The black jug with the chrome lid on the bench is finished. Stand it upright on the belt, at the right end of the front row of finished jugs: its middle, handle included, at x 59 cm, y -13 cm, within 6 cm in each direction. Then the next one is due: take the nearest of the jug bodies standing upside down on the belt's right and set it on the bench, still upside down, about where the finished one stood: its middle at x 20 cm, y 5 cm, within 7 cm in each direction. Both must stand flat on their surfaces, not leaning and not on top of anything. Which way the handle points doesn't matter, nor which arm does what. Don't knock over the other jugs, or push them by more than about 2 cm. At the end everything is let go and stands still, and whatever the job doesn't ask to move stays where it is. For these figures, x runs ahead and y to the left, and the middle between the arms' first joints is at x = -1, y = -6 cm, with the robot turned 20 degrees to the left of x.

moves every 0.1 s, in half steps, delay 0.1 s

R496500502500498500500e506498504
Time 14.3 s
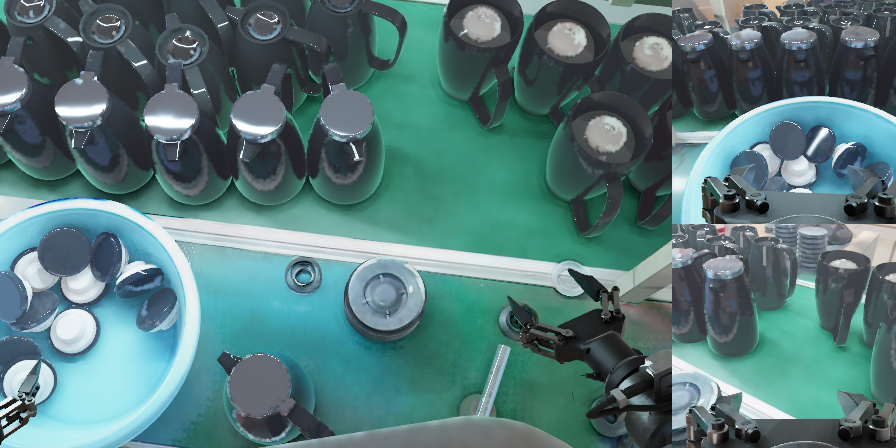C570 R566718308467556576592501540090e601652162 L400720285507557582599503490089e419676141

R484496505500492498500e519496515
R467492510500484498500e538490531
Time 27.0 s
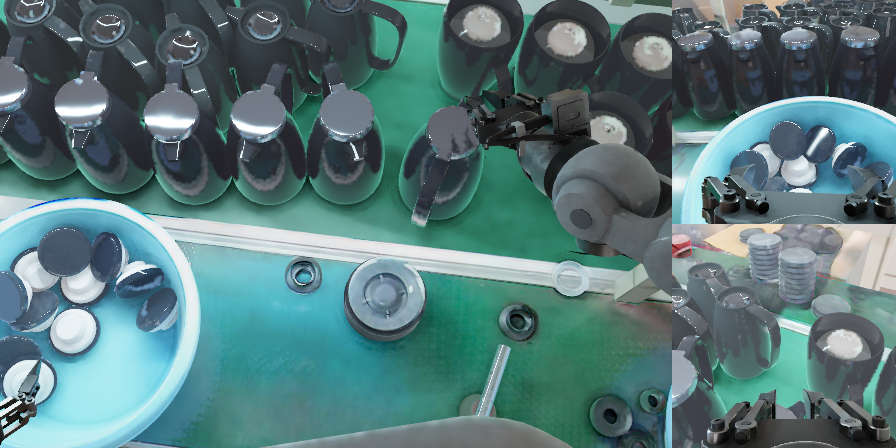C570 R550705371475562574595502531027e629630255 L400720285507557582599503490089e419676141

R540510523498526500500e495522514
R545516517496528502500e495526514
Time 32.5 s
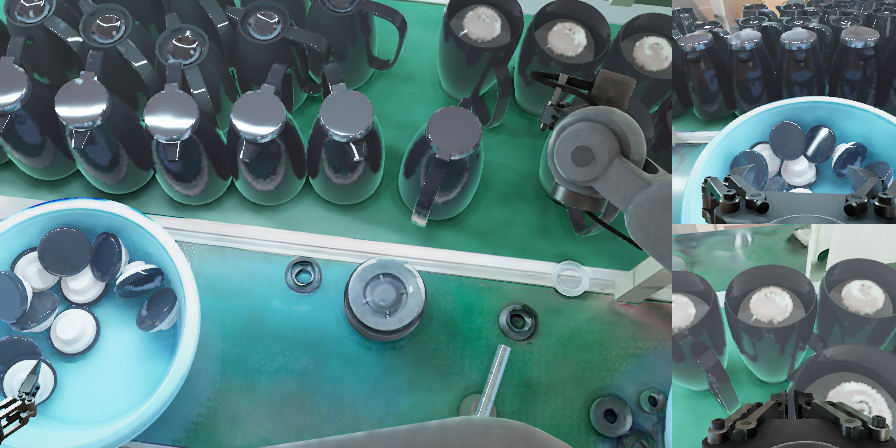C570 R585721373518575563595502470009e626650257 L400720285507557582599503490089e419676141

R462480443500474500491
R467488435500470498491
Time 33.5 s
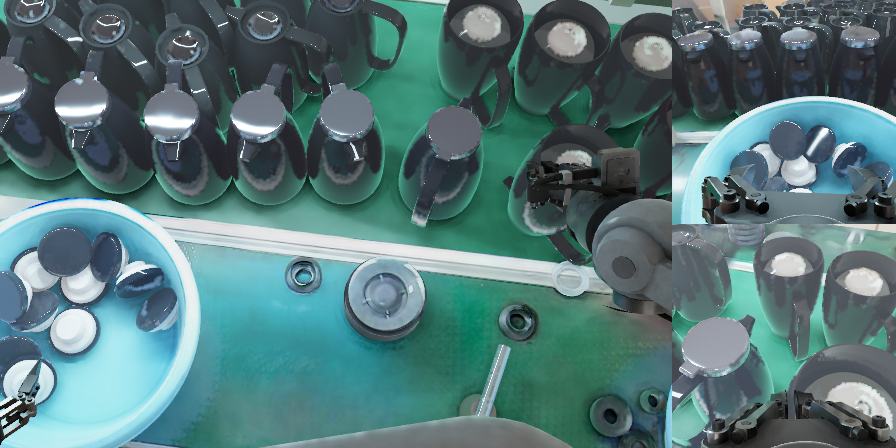C570 R568716348486574566599504517009e633625237 L400720285507557582599503490089e419676141

R485506435498472498491
R486508443496478498491
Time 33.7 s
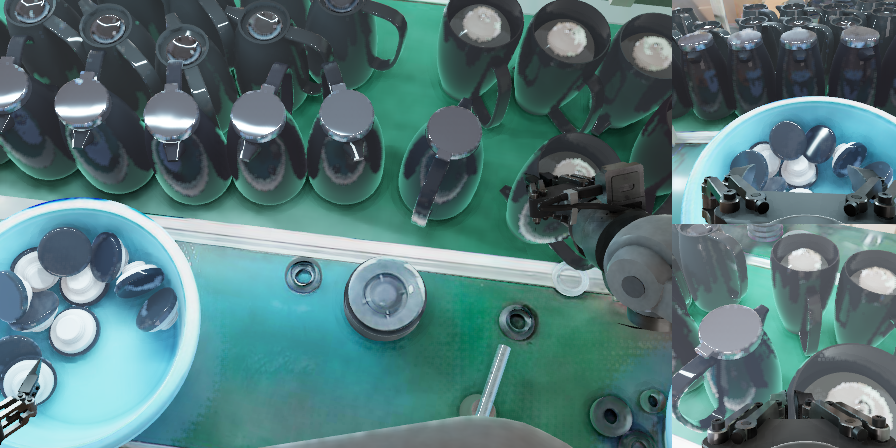C570 R564716341478574564596503529009e633618233 L400720285507557582599503490089e419676141

R492508443498478498491
R483504437500470498491
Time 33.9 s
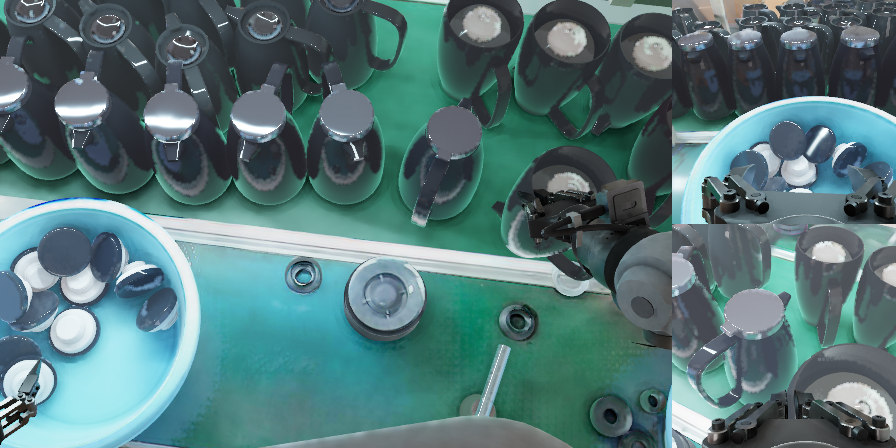C570 R563716337474574562593502537009e632613230 L400720285507557582599503490089e419676141

R486508443496478500491
R490506447496478498491
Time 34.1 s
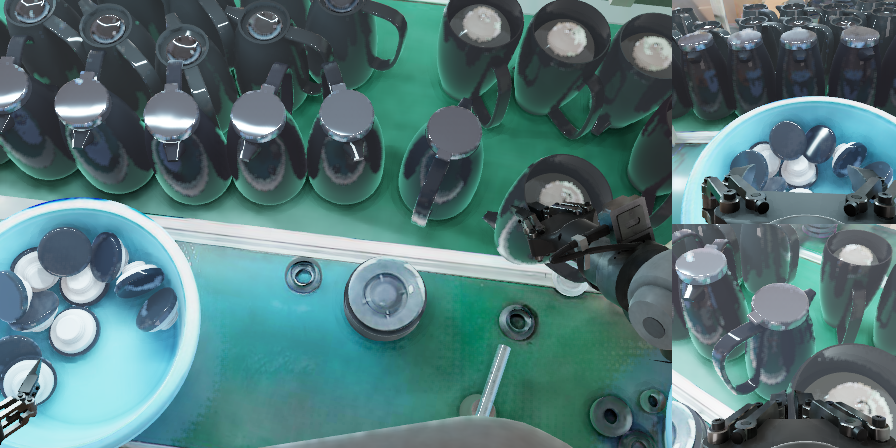C570 R561716331468574558589503546009e631608228 L400720285507557582599503490089e419676141

R480498440500470500491
R486500451498478500491
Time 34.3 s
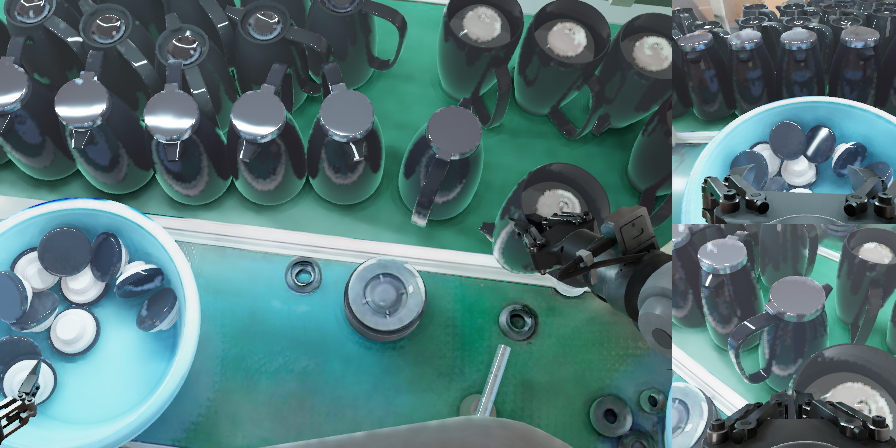C570 R557715326461574555583502556009e630605226 L400720285507557582599503490089e419676141

R490502449496480498491
R478494442498470498491
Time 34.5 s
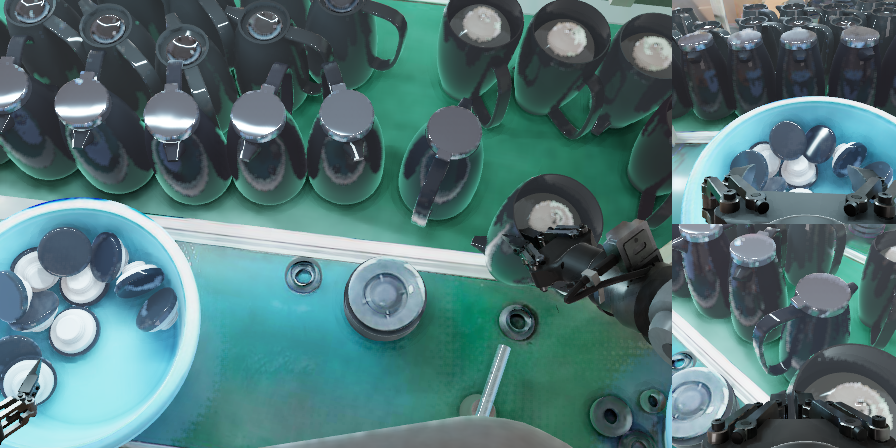C570 R557715322458574552579501562009e629601224 L400720285507557582599503490089e419676141

R481498454498478502491
R483494457498480500491
